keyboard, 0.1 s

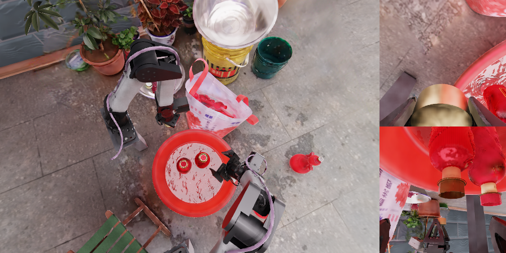R 130 881 121, -51 74 44, -62 4 -78, 89. L -105 903 327, -1 100 5, 91 3 -41, 47. Camera 1167, 0 95 32, 100 0 0

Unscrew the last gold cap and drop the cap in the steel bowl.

R> a1 f1 L> a6 f2 w13 q1 x45
